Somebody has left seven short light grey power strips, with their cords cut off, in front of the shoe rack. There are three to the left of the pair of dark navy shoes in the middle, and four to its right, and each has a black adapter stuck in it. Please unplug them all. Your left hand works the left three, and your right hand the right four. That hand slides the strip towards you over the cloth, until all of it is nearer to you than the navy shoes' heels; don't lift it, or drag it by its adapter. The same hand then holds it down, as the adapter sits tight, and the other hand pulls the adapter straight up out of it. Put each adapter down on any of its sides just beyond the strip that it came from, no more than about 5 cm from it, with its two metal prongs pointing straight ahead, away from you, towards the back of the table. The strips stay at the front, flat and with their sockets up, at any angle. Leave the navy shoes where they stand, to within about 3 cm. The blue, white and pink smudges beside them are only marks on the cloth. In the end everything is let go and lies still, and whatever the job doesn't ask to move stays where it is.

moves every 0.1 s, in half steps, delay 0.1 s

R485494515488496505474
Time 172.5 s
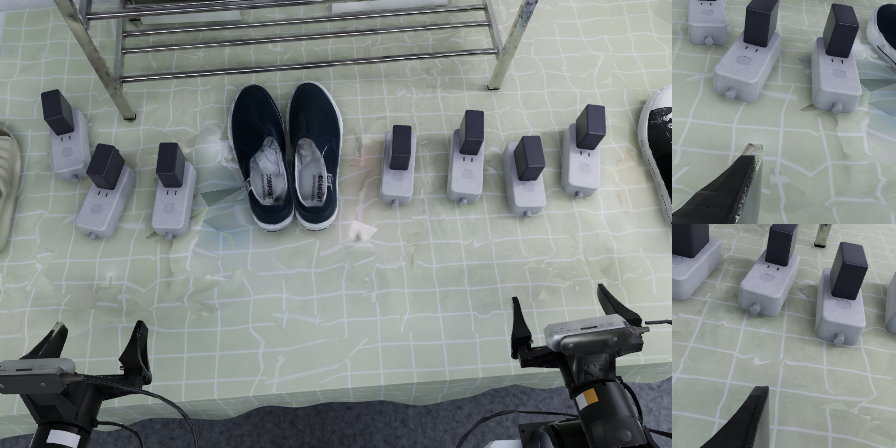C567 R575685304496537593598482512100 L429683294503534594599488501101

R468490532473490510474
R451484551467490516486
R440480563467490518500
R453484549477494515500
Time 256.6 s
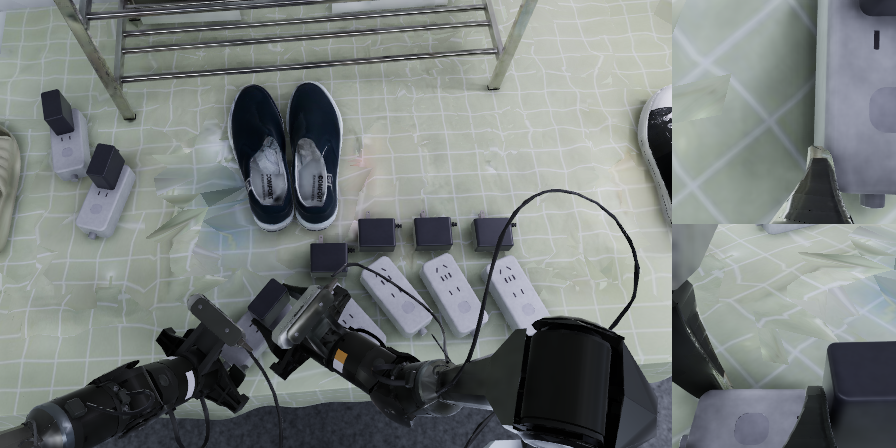C567 R480699305428541556561500579056 L465710289529589534577499436050

R498478500
R498486500
R498490498
R498492498
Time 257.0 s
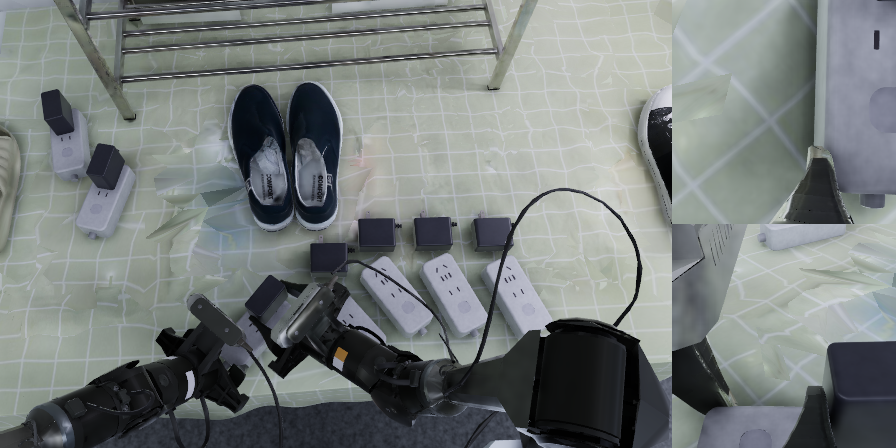C567 R479697305427539556561500579056 L465710289529589534577499436050

R498492498
R498494498
R498496498
hold
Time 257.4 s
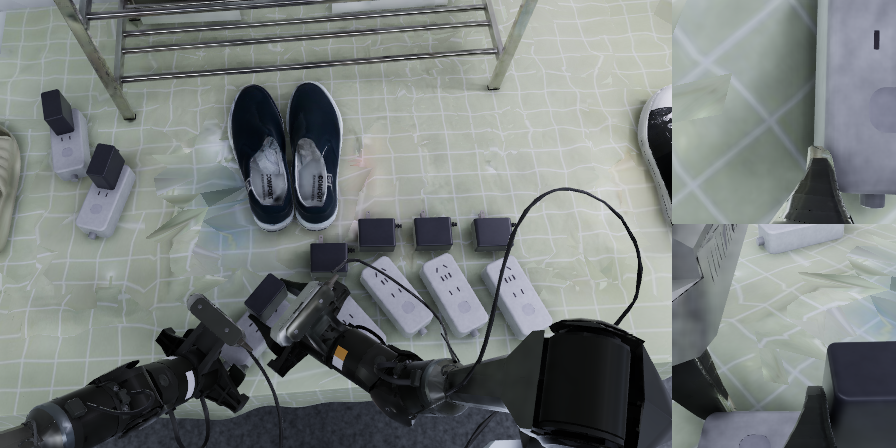C567 R479696306427539556561500579056 L465710289529589534577499436050

hold
hold
hold
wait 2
R515492489500498498505 L498498498500500500525
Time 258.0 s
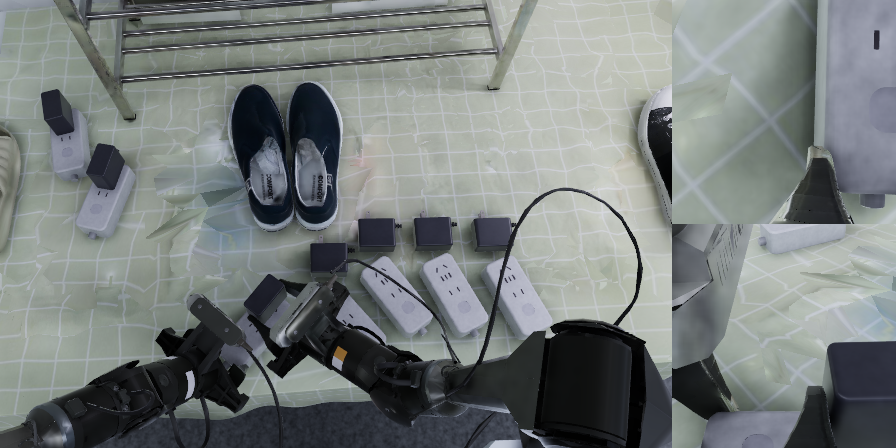C567 R479696305427539556561500579056 L465710289529589534577499436050

R527482478 L498496498500500500525
R536478472505490488500 L494470492500502498515
R538478472509484479500 L498440492504502494500
R527488482514478471500 L488420497504500494500
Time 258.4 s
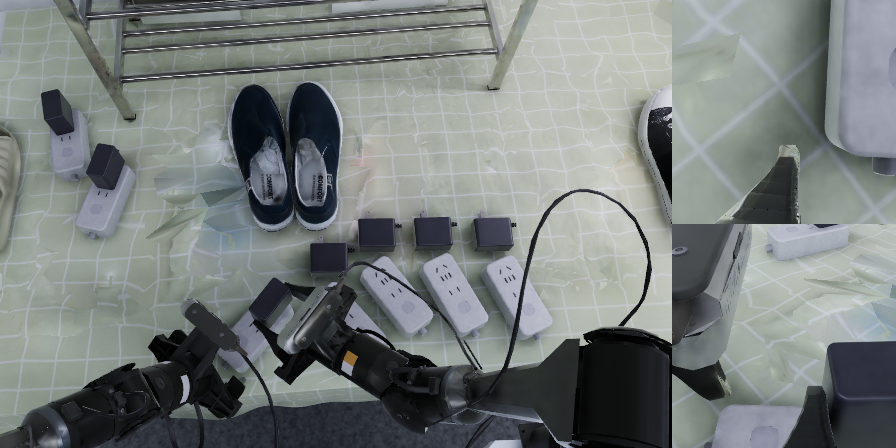C567 R482691302426539554558498581056 L462711286525592531578500437074

R517498491514476469500 L479410509504496494500
R510506499512480473500 L483420513504498494500
R504506504512482475500 L474434532504494498500
R500502506513480477500 L465446552508490500500
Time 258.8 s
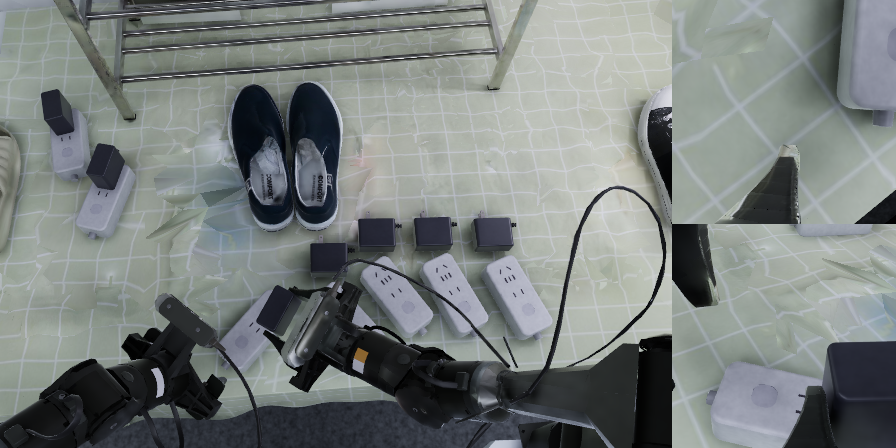C567 R484690300426547548547485587056 L456701285523593529580499440074

R500500508513480477500 L462450562510488501500
R498502508513480477500 L458456568512490501500
R497502510516480475500 L454462571510490503500
R497504510513480477500 L456464571512492503500
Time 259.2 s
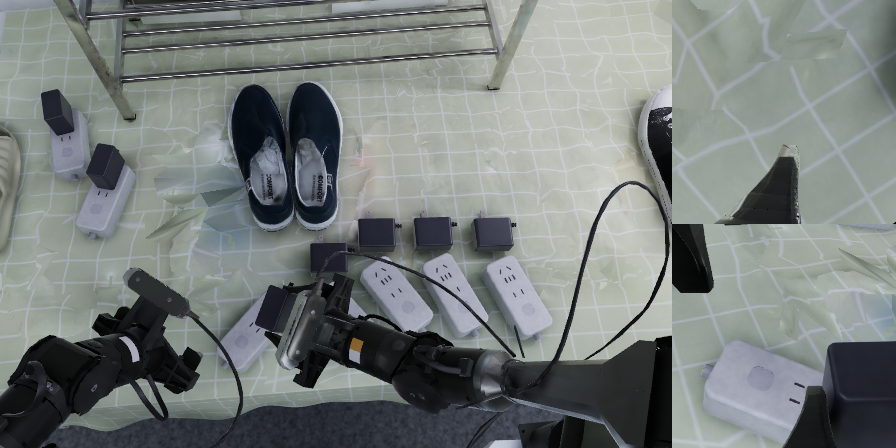C567 R484689300427553543534474590056 L448696292517593532586502448074

R499504512513480477500 L454468573512490503500
R499504512514480475500 L447470575512490503500
R499504512513480477500 L450472573512492503500
R499504512514480475500 L447472575512492503500
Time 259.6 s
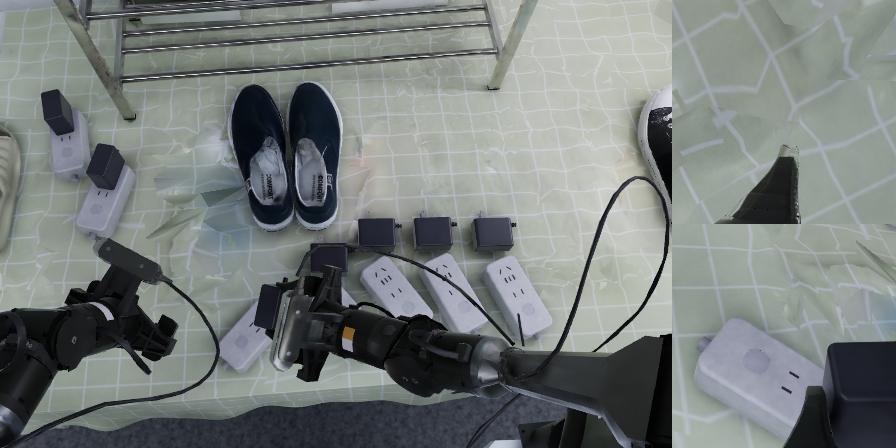C567 R483689301429559538519463591056 L439695301512594532589504455074

R501506514512480475500 L443474577512492503500
R501508514514480475500 L445474575514492503500
R501512514512482475500 L441476577516492503500
R501516514512480473500 L437476580516492503500
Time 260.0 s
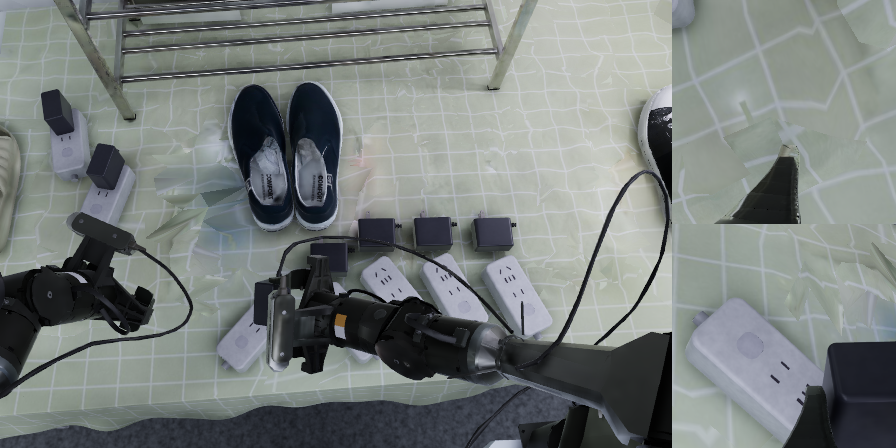C567 R482688303432564535503455589056 L430695309509594532592504461074

R503518514510480473500 L439474578518492503500
R503518514512480473500 L437476578518492501500
R503518516512480473500 L433480580518490501500
R503516516512482475500 L435480578518492501500
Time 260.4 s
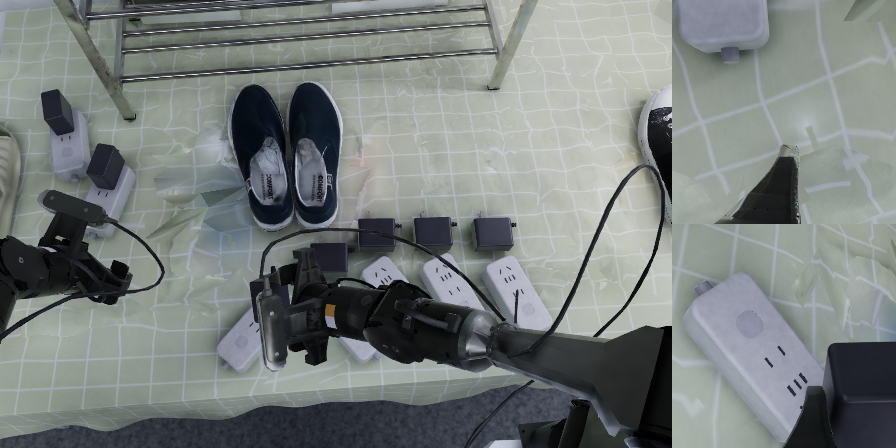C567 R481688304436570531487450586056 L420695318508594534594503467074

R505516518512480473500 L433484578518490501500
R505516518512478469500 L431490580518490499500
R507518516510480473500 L442490571516492501500
R507518516512478471500 L460500564516492499500
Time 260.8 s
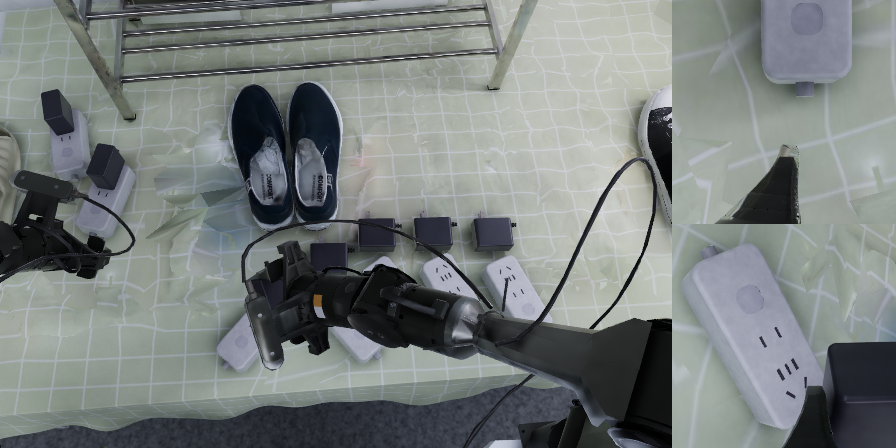C567 R480688306441575529472447580056 L412697326509593536596501473074

R507518520512476469500 L474510559514492495500
R507518522514472465500 L481502547514494497500
R509518525516470463500 L484488537514498503500
R509518525516470461500 L484476531514500507500
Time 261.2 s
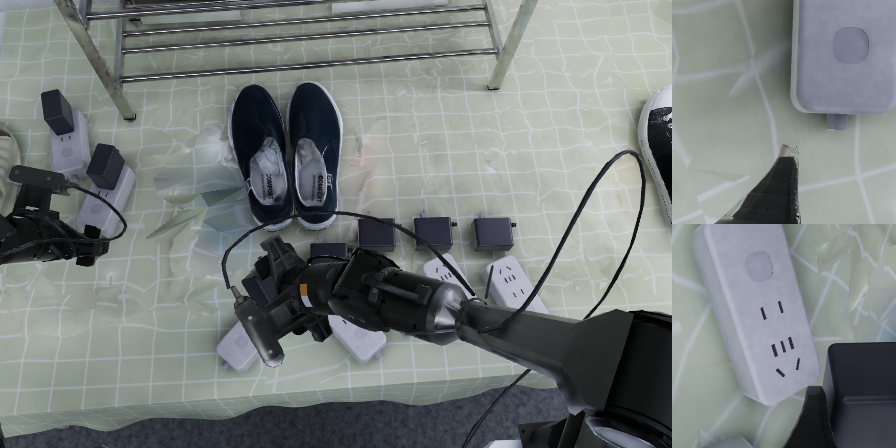C567 R480689308450582527451447569056 L409703331513592538597496477074

R511518525516470461500 L484474527512500507500
R511518525514470461500 L486474527512500507500
R511520523514470461500 L486476525512500507500
R511520521515470459500 L489480519510500507500
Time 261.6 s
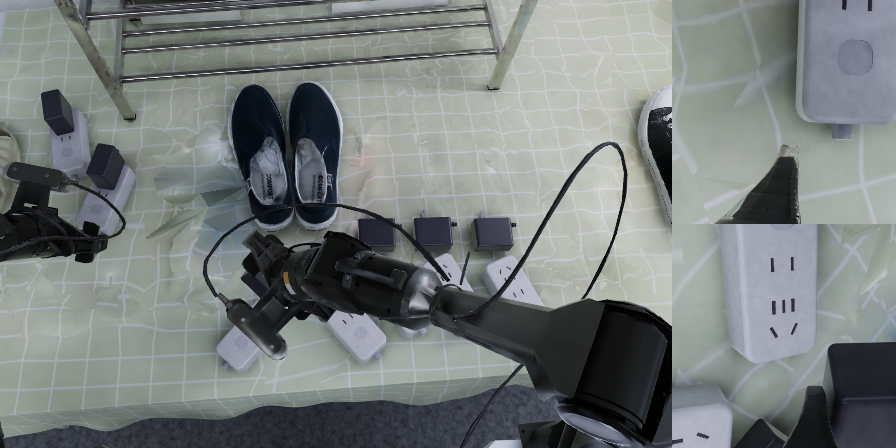C567 R480689312461588527431452554056 L408702333512591539597497477074

R511520523515470459500 L493486514506500504500
R511520521515468459500 L498490508
R509520519514468461500 L500494504
R509522519514468461500
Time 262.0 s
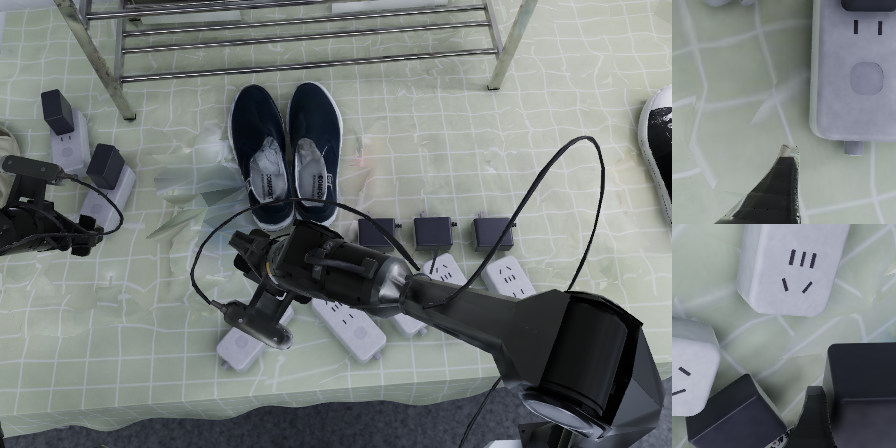C567 R480690315473592529414463536056 L407700335510590542597499477074

R509524519515468459500
R511528521515468459500
R511532521515470459500
R511548519513472459500
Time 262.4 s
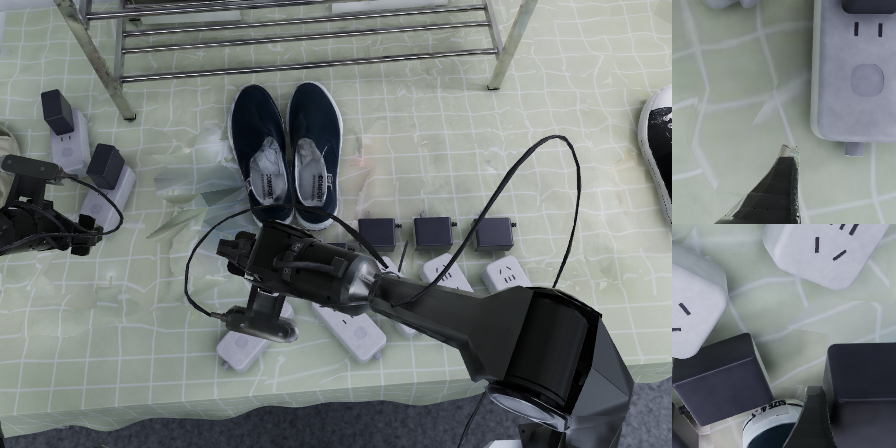C567 R480692318485593533404478517056 L406700335510590542597500478074

R511560517513474459500
R511550511508482468500
R511546509505490478500
R510542507503496488500
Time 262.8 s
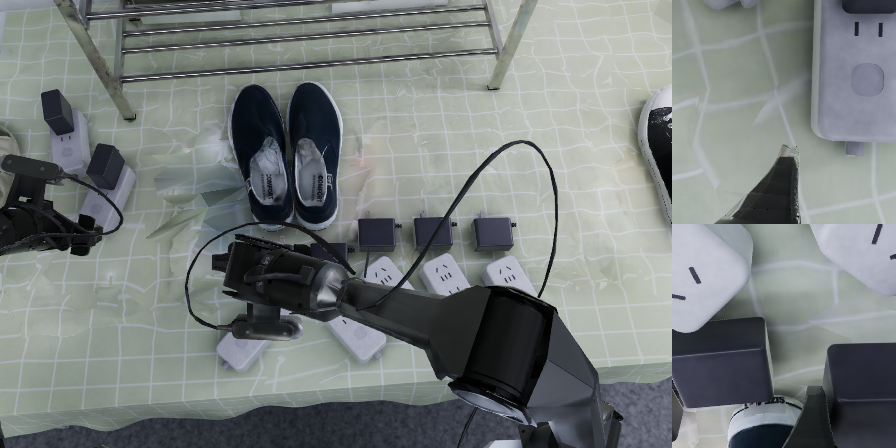C567 R480699320495593537400494502056 L406700335510590542597500477074

R510542505503498490500
R510544503501498490500
R508538502500498492500
R508534502500500494500
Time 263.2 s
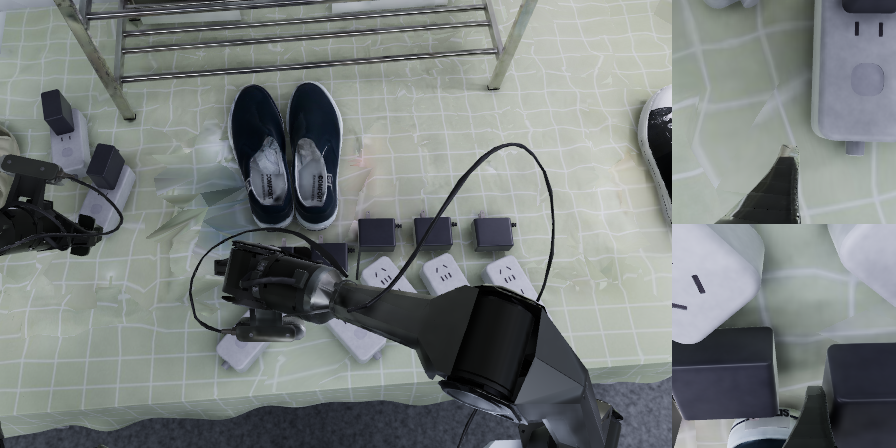C567 R480703320498593538400498500056 L406700335510590542597500477074

R508532502
R510534503
R510536501
R510534501
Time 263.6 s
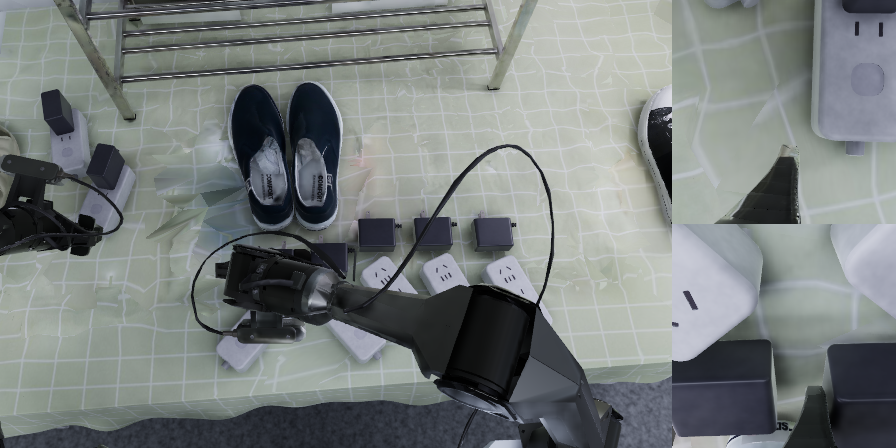C567 R480705320498592538400498500056 L406700335510590542597500477074

R510528503
R510522503
R510518503
R510518501
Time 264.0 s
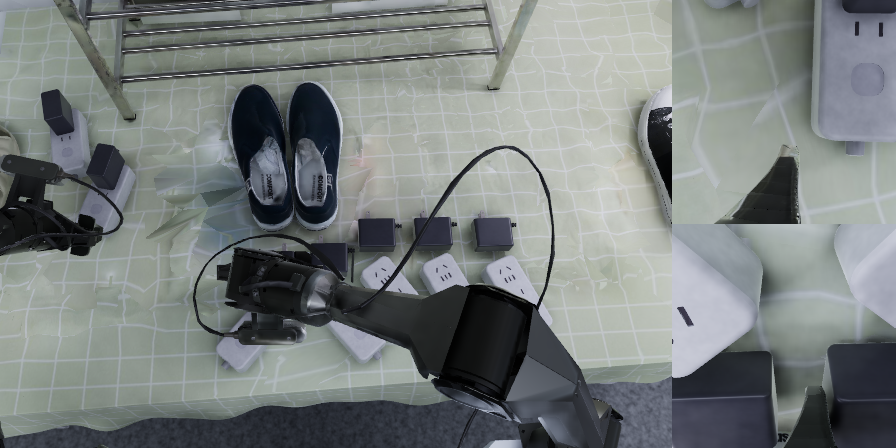C567 R480707320498592538400498500056 L406700335510590542597500477074

R510518501500502494500
R508516500
R504510500
R502504500
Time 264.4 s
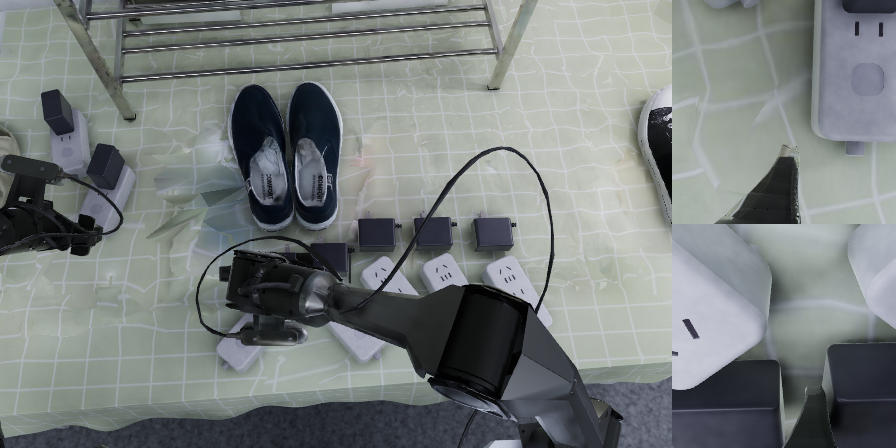C567 R481709320500592538400500500056 L406700335510590542597500477074

hold
hold
hold
R496494500500500500528 L505516510502500500495
R490490499500500500529 L511534523502498498495
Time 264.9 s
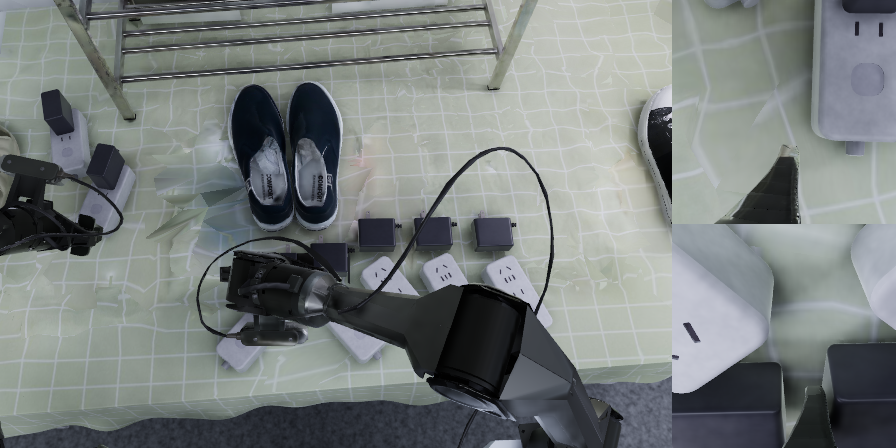C567 R481709321500592538400500500061 L406700335509590542597500478073

R488470499500500502517 L511546525500498498495
R492452500 L513554521498500498495
R496432494498506508500 L509548515496500498495
R499414488495510516500 L509542511496500498495
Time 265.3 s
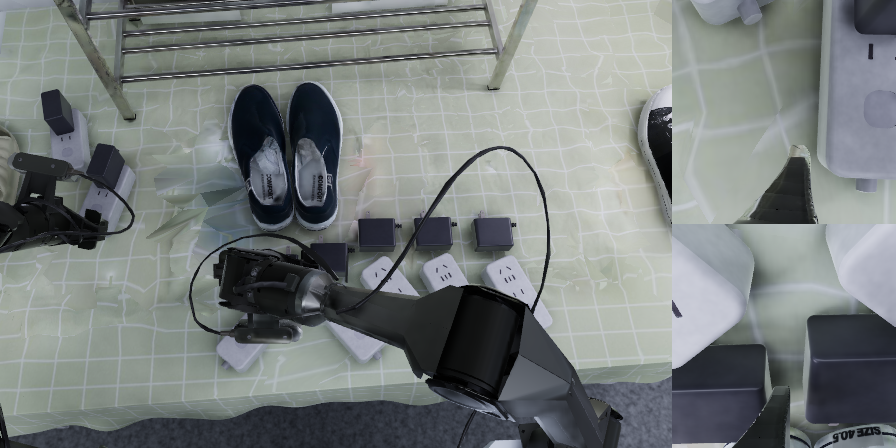C567 R479706321499592539400499501083 L407705339509589544598501479065

R499418488493512518500 L508532506498500498495
R499432484491520523500 L506520502498502498495
R499446480486526529500 L506514500498502498495
R499460478484532535500 L506514496496500498495
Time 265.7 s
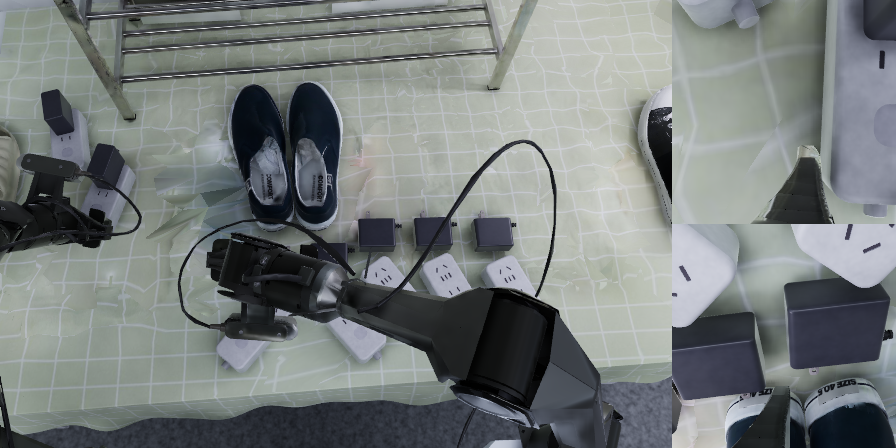C567 R478695319494592538401491505083 L407708341509589544598501479059

R499472478484536537500 L506512496496500498495
R495480480484536539500 L506512496496500498495
R493484482484536541500 L504510496498500498495
R491484483482536541500 L502506498498500500495
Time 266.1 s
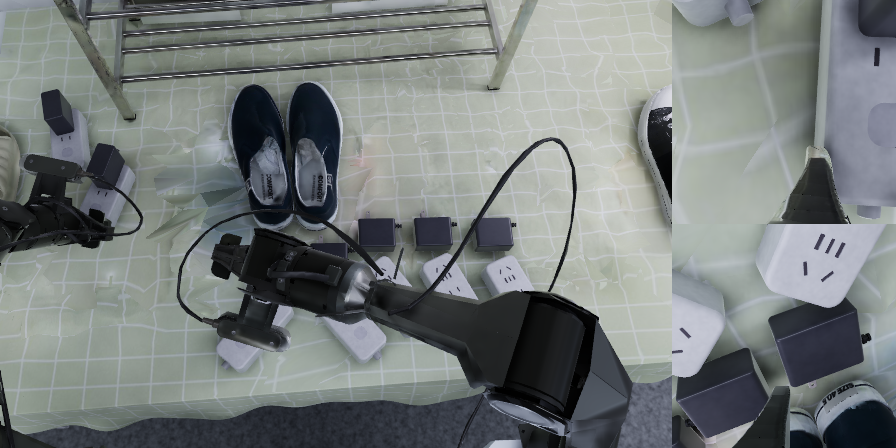C567 R478691314482593532407474526083 L408709341509590543598501478051

R489486483482538541500 L502506498498500500495
R489486483482538541500 L502504498498500500495
R489486483482538541500 L502504498500500500508
R489486485482536541500 L515504483498502500500
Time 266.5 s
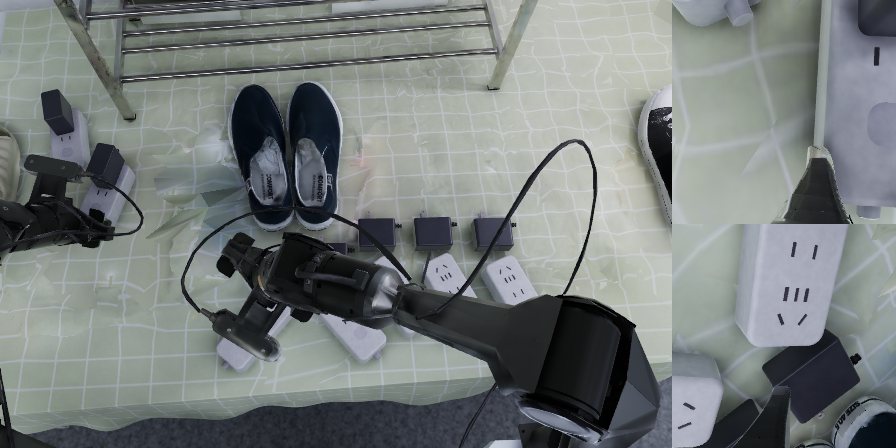C567 R478690311470591528421460546083 L408709341509590543598500479050

R489486487482536541500 L528506468
R491486487484536539500 L547506447498506498500
R491486489484536539500 L562506432496508496500
R490484493486528531500 L554506443496508496500
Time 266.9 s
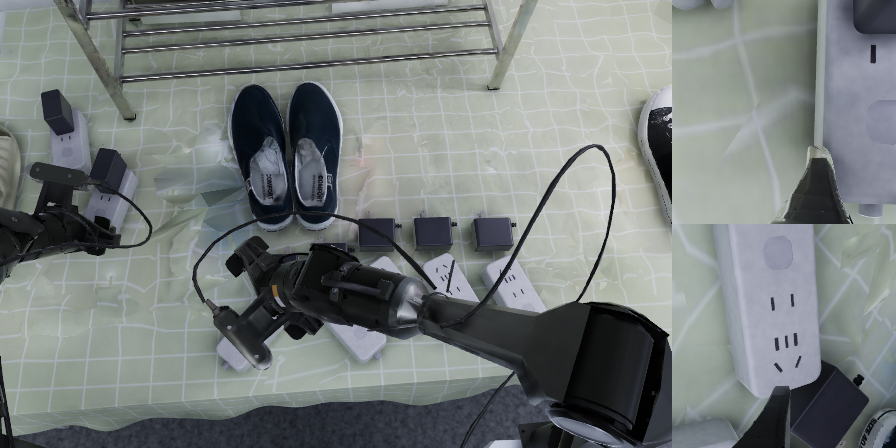C567 R477690308458587527439452563083 L411709337508589544598502479050

R490484493488524529500 L554504443498508498500
R490484491486524529500 L556502437498510498500
R492486494488524529500 L558502435498510498500
R490484493486526529500 L558502433498512498500
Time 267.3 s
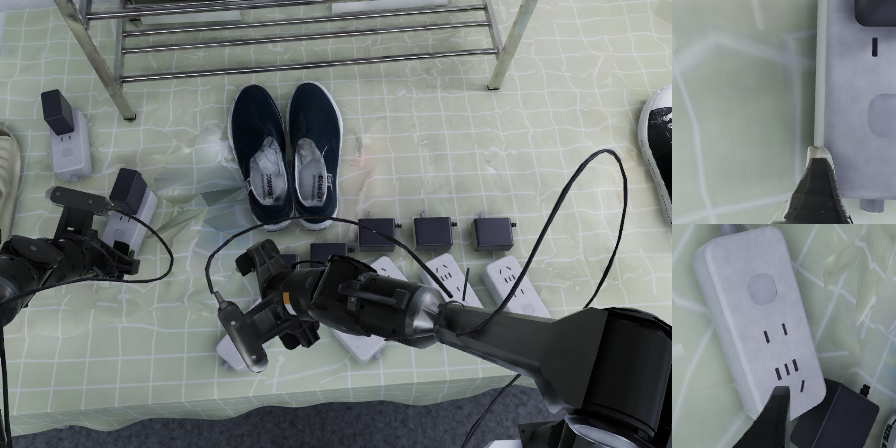C567 R476690306451583527453449572083 L418710329509589544597501476050

R490484493486526531500 L558502429498512498500
R490484493486524529500 L554502433498510498500
R490482491486524531500 L554500431498510498500
R490482491486524531500 L552500429500512498500
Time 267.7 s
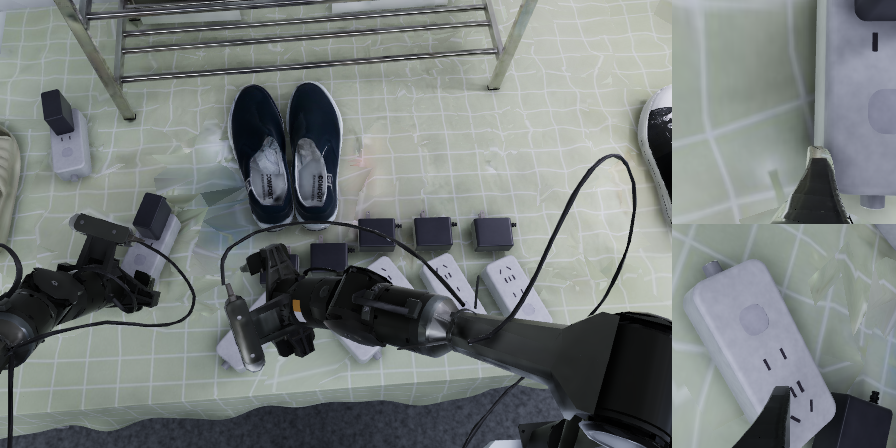C567 R476690305444578528472450582083 L429710317513590542595501470050

R490482491486522529500 L546500433500512500500
R490482491486522531500 L546500431498514500500
R492482492484524533500 L546500427498514500500
R492482494486522531500 L540500432500514500500
